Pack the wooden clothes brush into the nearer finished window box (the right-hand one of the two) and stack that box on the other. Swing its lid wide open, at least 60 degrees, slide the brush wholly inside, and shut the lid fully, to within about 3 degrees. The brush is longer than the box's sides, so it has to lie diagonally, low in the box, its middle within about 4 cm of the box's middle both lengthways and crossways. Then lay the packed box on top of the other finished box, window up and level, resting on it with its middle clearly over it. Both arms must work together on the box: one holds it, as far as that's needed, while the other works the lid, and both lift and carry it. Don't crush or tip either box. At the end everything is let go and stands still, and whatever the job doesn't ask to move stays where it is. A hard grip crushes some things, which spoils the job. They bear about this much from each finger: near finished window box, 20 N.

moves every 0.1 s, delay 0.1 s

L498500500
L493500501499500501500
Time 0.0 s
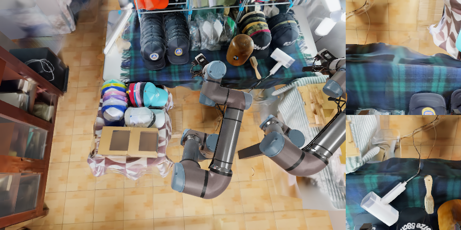C571 R692738403499588548400501495087 L538738397498588548400502493087

L484500501498500502500
L472499502496500503500
L460498502495500504500
L447498501493500504500
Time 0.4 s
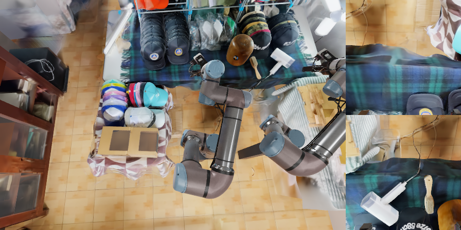C571 R692738403499588548400501495087 L535738397497589546400500493087

L434499499492501504500
L421500496491501504500
L409501491490501503500
L398502485490501502500
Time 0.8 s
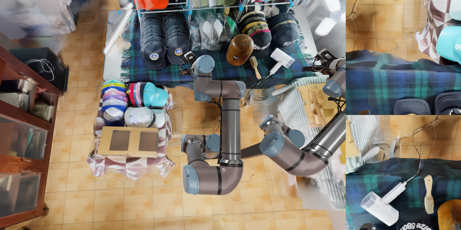C571 R692738403499588548400501495087 L520738397494591540400496493087

L388504477490501501500
L380506467491501500500
L373508455492502498500
L401507461494501498500
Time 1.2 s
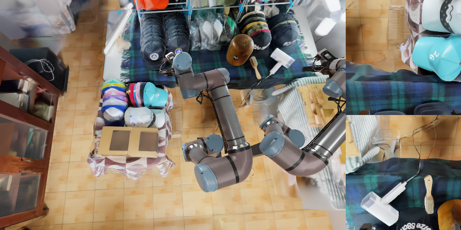C571 R692738403499588548400501495087 L494739392493594532400494494087

L399508451495501497500
L396510440497501497500
L387513424498501496500
L410511436499501497500
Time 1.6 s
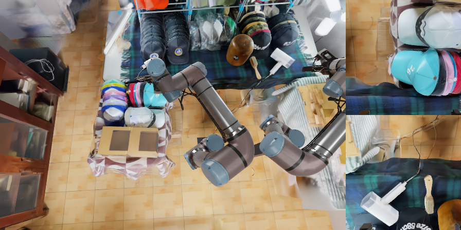C571 R692738403499588548400501495087 L469741381495596528400496496087

L408513424500501497500
L409515412502500497500
L429512428
L426514415503500498500
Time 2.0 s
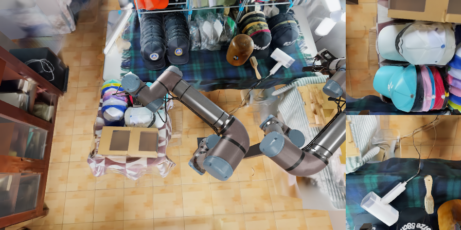C571 R692738403499588548400501495087 L446745363498596528400499496087

L428515405504500498500
L427517392505500499500
L444514412504500499500
L449515408505499500500
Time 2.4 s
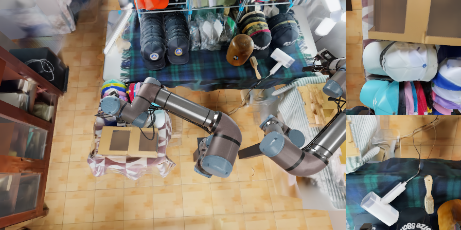C571 R692738403499588548400501495087 L428748342500595530400501496087

L456515409505499500500
L460515407505499501500
L466514411505499501500
L473512423504499501500
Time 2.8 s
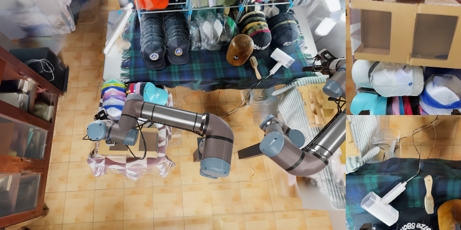C571 R692738403499588548400501495087 L417752320500594534400501496087

L481509442503499501500
L488506462
L493503478
L497501489
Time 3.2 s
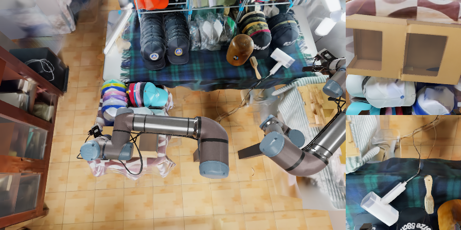C571 R692738403499588548400501495087 L411754305499593537400500495087

L498500495
L499500498
hold
hold
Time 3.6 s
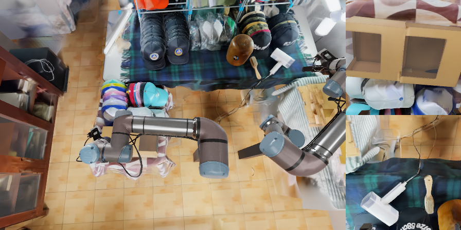C571 R692738403499588548400501495087 L411755303498593537400500495087

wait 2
L500506498501500500500
L499524492504500499500
L499550482508499498500
L503582470512499496500
L511611459517497496500
L511594465514498497500
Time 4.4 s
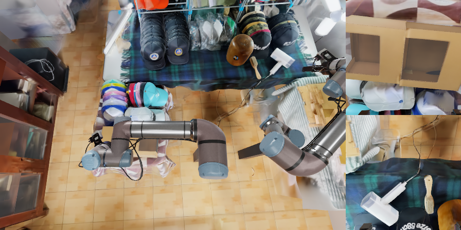C571 R692738403499588548400501495087 L410765299499591542400502494087

L523609459518496498500
L538620455521495499500
L534598464518495500500
L550608461521493501500
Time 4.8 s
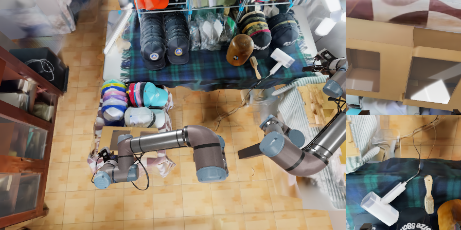C571 R692738403499588548400501495087 L415791289500583555400505492087

L566610463523491503500
L556587472519492503500
L570587474521491505500
L579581480521489507500
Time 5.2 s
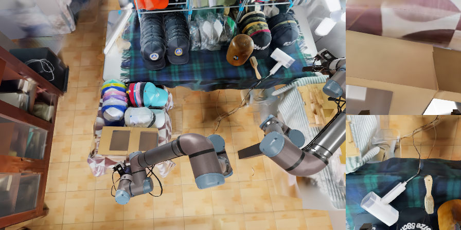C571 R692738403499588548400501495087 L427816280495573569401506487087

L587575485522487508500
L588565491521487509500
L579550497518487509500
L562534501513490507500
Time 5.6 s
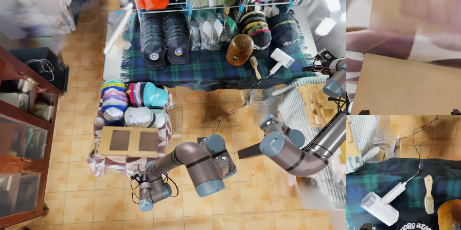C571 R692738403499588548400501495087 L446834276484559579402503478087

L541520502508493505500
L525510502505496503500
L513505501502498502500
L507502501
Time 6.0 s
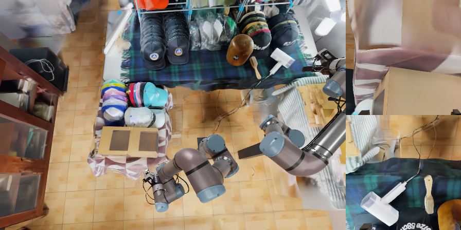C571 R692738403499588548400501495087 L458840276476551583404500472087

L503501501
L502501501
hold
hold
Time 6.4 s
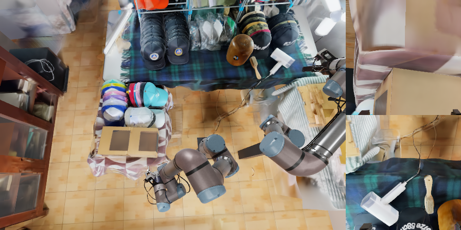C571 R692738403499588548400501495087 L459841276475550583404500471087

hold
hold
hold
R500500500500500500485 L499503503500504499481
R500500500500500500485 L499506507500507499481
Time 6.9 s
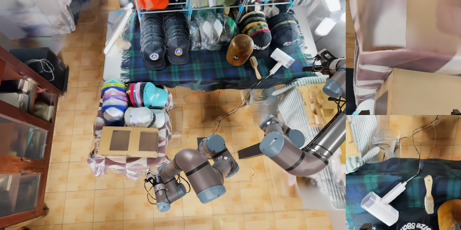C571 R692738403499588548400501495087 L459841276475550583404500471087

R500500500500500500471 L499509510500511500462
R500500500500500500471 L498510513500513500462
R500500500500500500483 L499509511500511500469
R500500500500500500471 L499508511500511500462
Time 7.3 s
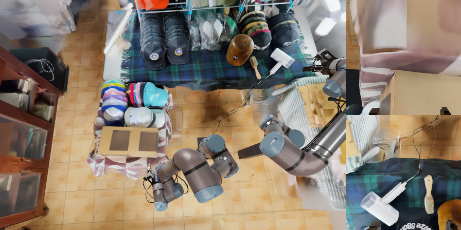C571 R692738403499588548400501495066 L459843278481550584402500478064

R500500500500500500483 L499508510500510500469
R500500500500500500485 L499508509500510500481
R500500500500500500471 L498508509500510500462
R500500500500500500483 L498507509500509500469
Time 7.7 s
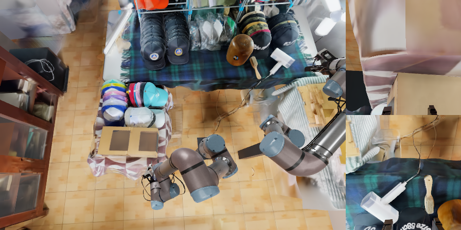C571 R692738403499588548400501495045 L459845280489550586401500487036

R500500500500500500486 L498507509500509500481
R500500500500500500486 L499506508500508500481
R500500500500500500483 L499506507500507500476
R500500500500500500485 L499505506500506500488
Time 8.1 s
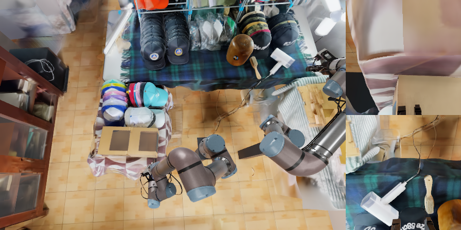C571 R692738403499588548400501495029 L459846282495550586400500494011

R500500500500500500485 L499504506500505500488
R500500500500500500485 L499504506500504500488
L499504505500503500494
L499503505
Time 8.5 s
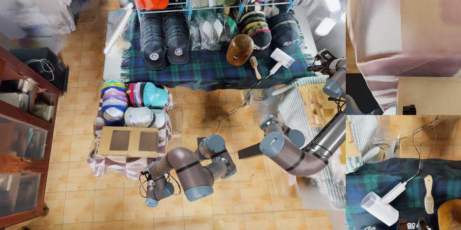C571 R692738403499588548400501495014 L459848284499550587400500498000

L499503504
R500500500500500500485 L498502504
R500500500500500500485 L498502503
R500500500500500500485 L498502503
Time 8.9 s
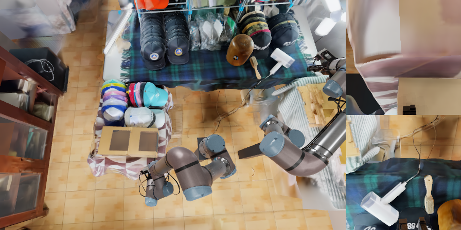C571 R692738403499588548400501495014 L459848285500550587400500499000

L499502504
L499502504
L499502504
L499502504
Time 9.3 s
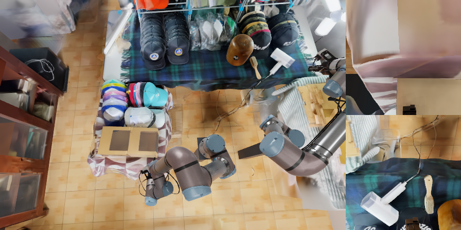C571 R692738403499588548400501495000 L458849285500550587400500500000

L499502504
L499502504
L499502504
L499501503
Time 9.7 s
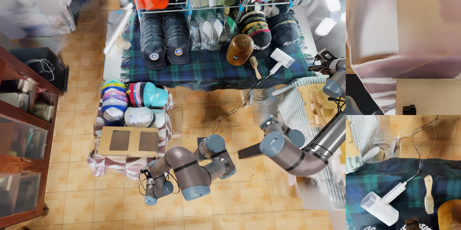C571 R692738403499588548400501495000 L458849286500550587400500500000

L499501503
hold
hold
R499500503500499500500
